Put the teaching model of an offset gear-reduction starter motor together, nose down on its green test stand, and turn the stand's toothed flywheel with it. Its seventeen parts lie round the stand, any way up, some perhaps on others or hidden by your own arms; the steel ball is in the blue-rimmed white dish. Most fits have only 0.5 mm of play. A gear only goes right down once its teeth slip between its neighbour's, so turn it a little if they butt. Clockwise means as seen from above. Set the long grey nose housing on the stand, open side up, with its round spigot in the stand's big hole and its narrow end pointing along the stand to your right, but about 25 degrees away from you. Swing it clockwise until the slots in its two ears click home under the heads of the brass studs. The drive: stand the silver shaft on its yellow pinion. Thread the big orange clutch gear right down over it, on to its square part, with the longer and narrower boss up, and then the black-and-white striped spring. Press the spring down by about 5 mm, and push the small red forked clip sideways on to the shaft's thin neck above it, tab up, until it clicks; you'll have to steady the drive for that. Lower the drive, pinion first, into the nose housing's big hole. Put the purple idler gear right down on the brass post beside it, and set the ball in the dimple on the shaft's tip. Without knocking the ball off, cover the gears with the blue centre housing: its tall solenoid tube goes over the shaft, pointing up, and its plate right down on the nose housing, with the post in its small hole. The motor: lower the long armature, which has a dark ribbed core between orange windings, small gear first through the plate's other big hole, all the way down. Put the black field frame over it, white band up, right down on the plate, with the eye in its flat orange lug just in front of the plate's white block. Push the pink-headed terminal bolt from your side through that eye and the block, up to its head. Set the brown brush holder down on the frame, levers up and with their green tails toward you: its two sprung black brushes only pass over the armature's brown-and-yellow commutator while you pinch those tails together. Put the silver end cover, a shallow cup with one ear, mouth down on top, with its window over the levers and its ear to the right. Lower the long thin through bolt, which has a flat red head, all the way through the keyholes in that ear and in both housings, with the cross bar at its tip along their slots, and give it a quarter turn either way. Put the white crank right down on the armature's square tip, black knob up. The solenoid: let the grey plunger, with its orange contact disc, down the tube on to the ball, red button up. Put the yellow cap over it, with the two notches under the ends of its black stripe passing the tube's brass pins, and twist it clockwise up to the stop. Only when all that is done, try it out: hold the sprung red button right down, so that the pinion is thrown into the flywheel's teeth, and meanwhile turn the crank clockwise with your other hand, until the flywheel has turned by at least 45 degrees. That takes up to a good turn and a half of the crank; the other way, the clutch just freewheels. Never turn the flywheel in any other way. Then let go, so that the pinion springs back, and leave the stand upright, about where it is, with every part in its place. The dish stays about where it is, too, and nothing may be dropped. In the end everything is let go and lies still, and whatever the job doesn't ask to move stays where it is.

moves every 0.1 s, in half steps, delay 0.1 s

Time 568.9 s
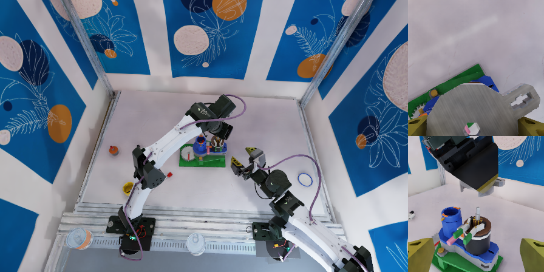C557 R539686352444503583583500556067 L522686381524586545588500452060

L504512504
L504512504
L504510504
L504510502
L504510502
L502506502
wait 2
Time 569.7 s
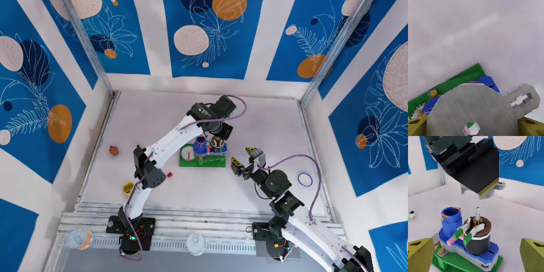C557 R539686352444503583583500556067 L522687382524587544588501452060

hold
L500518502
L498534504498498500490
L496530504
L500504504506498492490
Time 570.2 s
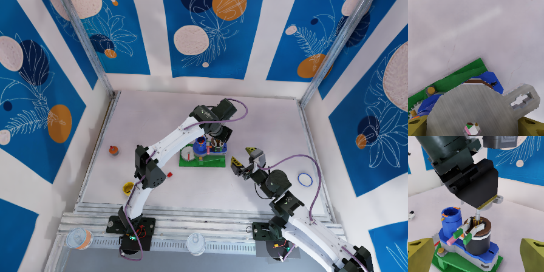C557 R539686352444503583583500556067 L521694381520589541587503452060

L506488506509498488490
L504478504509498488490
L502466504511498485490
L502462502511498485490
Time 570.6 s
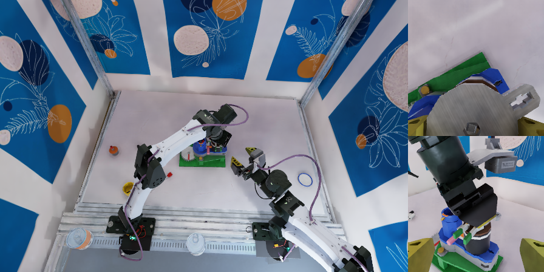C557 R539686352444504583583500556067 L522702381518590539587504452060

L498466500509498486490
L500466502509498486490
L500466502509498486490
L500464500509498486490
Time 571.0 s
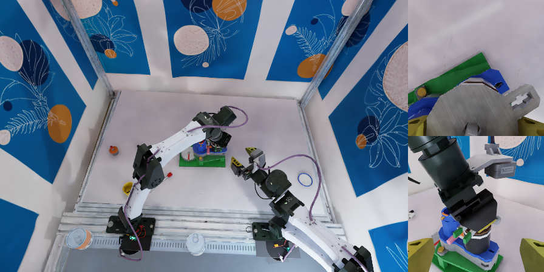C557 R539687352444504583583500556067 L522705381518590540587503452060

L500462500509498486490
L500456500509498486490
L500454500509498488490
L498454500507498488490
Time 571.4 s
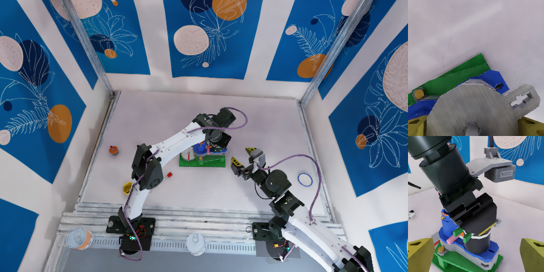C557 R539687352444504583583500556067 L522706382519590540587503452060

L498454500507498488490
L498454500507498488490
L498454498507498488490
L498458500508498490490
L500470500506500492490
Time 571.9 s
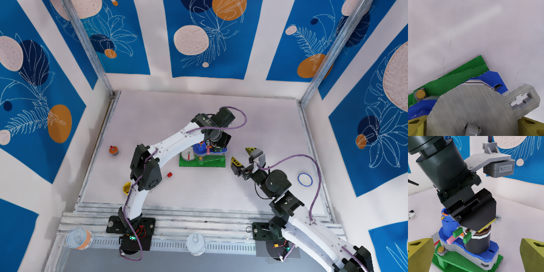C557 R539687352444504583583500556067 L522701381522588543588501452060

L500488502
L500504500
L500512500
L500510500
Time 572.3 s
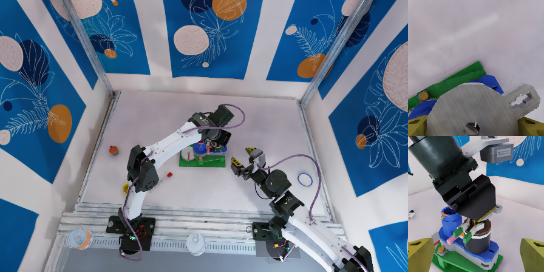C557 R539687352444504583583500556067 L522699381524586544588500452060

L500508500
L500506500
L502506500
L502504500
L502504500
L502504500
L502504500
L502504502
L500504502
L502504502
L502504500
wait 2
L504504498
L506504496
L506504496
L506504496
L504504498
L504504498
L504504498
L502504498
hold
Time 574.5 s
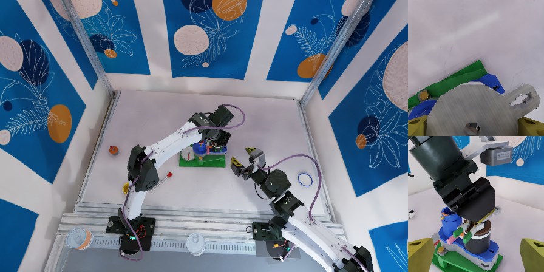C557 R539687352444504583583500556067 L521700382523587544588501452060

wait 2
L502506498
L502512500
L502512500
L502518498
L500520498
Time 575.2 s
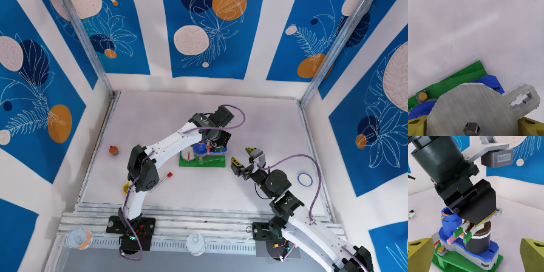C557 R539687352444504583583500556067 L522701382524587544588500452060

L500518498
L500516498
L502512500
L500512500
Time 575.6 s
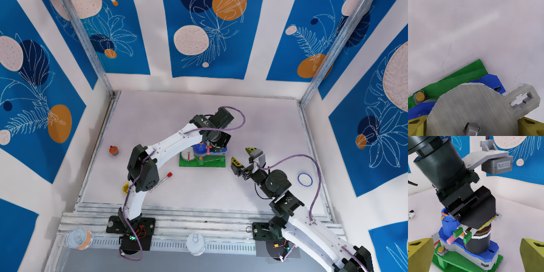C557 R539687352444504583583500556067 L522703382523587544588501452060

L500508498
hold
hold
hold
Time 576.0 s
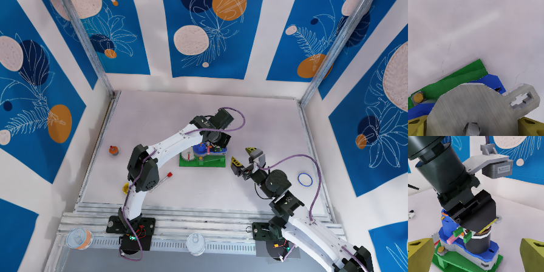C557 R539687352444504583583500556067 L522705382523587544588501452060

hold
hold
L500494498
L500492498
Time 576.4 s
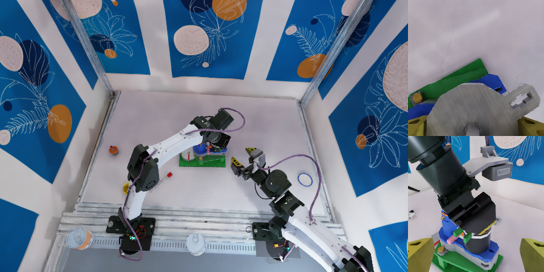C557 R539687352444504583583500556067 L522706382523587544588501452060

L498492498
L498498496
L498504494
L498504494500500500490
L496508494
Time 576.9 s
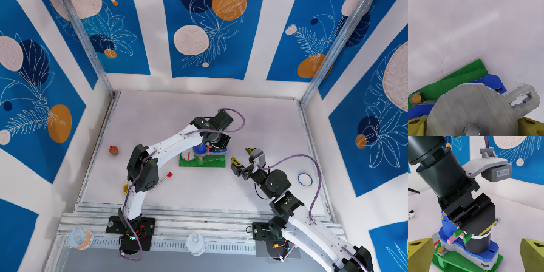C557 R539687352444504583583500556067 L522706382524587544588500452060

L496512492496500502490
L496512492
L496512492
L496512492
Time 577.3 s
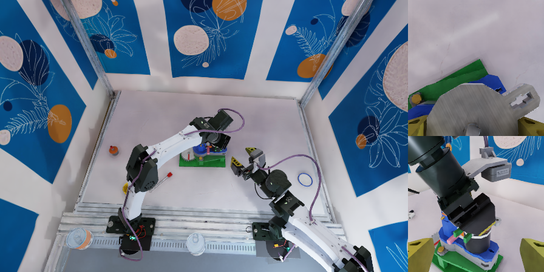C557 R539687352444504583583500556067 L522706382524586544588500453060

L496512494
L496512494
L496512494
L496510494
L496512494
L496510494
L496510494
L498506496498500502490
L500500500500500500490
L500500500500500500532
L500500500500500500532
L500496500500500500522
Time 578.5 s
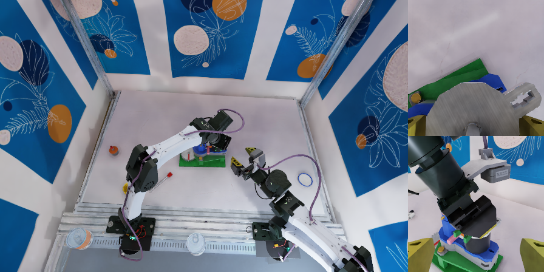C557 R539687352444504583583500556067 L521707381523587544588500453080

L504488504
L504488504
L504488504
L504488504
L504488504
L502492504
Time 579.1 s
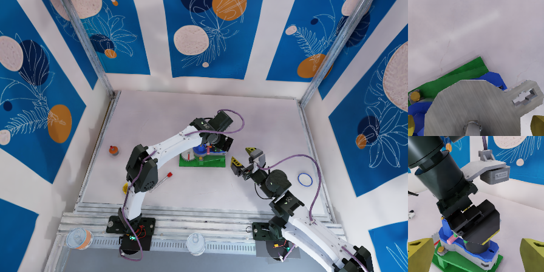C557 R539687352444504583583500556067 L522706382523587544588500453091

hold
hold
hold
L492492490498500504500
L483480481
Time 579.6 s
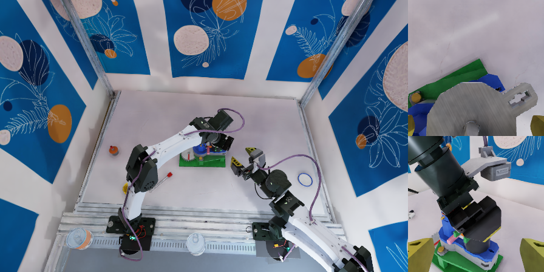C557 R539687352444504583583500556067 L522706381523587544588500453091

L470462463496502508496
L460446448494504510500
L445434434493508512477
L433428429493510512479
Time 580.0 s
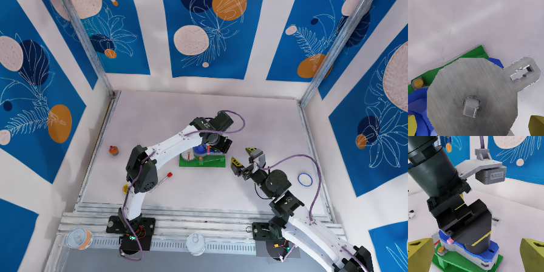C557 R539687352444504583583500556067 L518704376519590539587503452078

L429438431493512514489
L419464438491516516500
L409490444489522521500
L420504456489520519500
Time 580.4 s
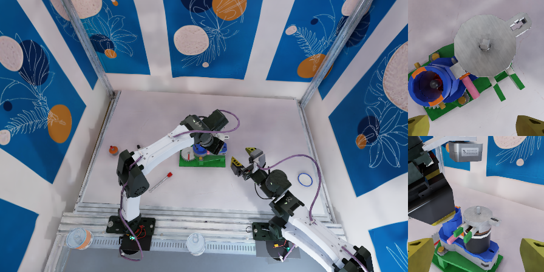C557 R539687352444504583583500556067 L509697367515592535584507446067

L419524470489518517492
L415536486489516515492
L417542490491514512495
L426540491492514508495
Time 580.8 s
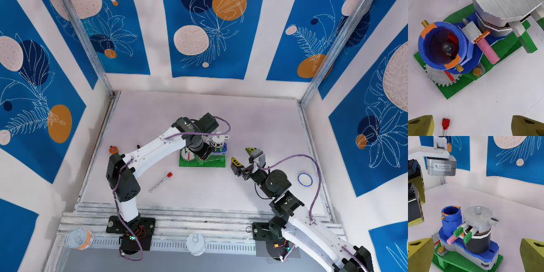C557 R539687352444504583583500556067 L496703363508596527580510440060

L432540491494514504495
L432546491492514504500
L452530496496512500500
L454530490496512500495
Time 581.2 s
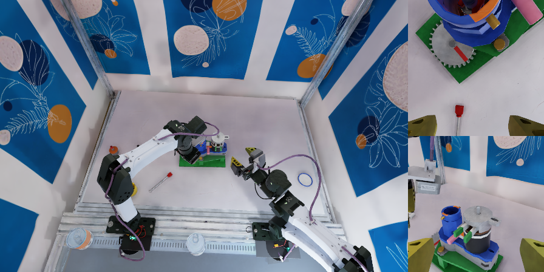C557 R539687352444504583583500556067 L487710362504598521577511437055

L449536484496512498495
L433546477492512500500
L449532484494510500500
L455532482494510498495
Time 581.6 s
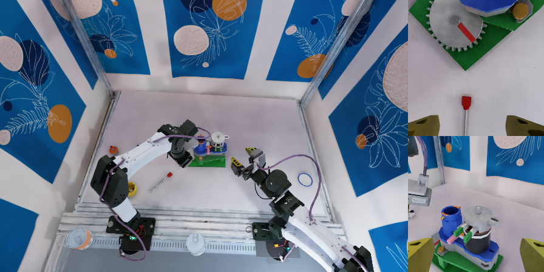C557 R539687352444504583583500556067 L477718359501599515574509433051

L453536476494512498495
L436550467490512498500
L451534474494510498500
L459530472494508496500
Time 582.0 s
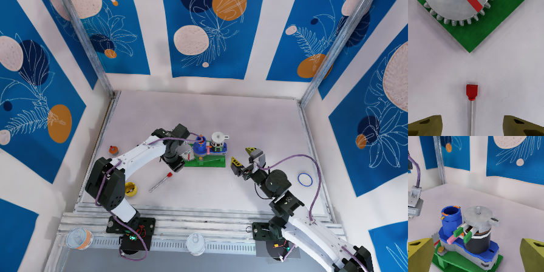C557 R539687352444504583583500556067 L469724355499600509571507430046

L465528472494508496500
L458532466492504498500
L469522473494504498500
L473520475496504496495
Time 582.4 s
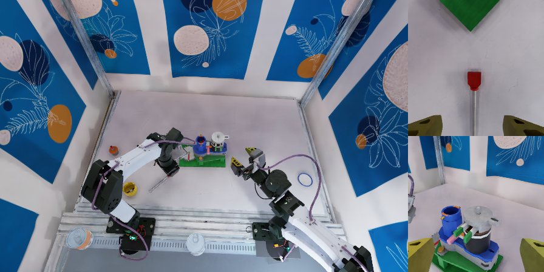C557 R539687352444504583583500556067 L465728352499600506570505429046

L475516477498504496495
L473518475496502496500
L477516477
L479516479
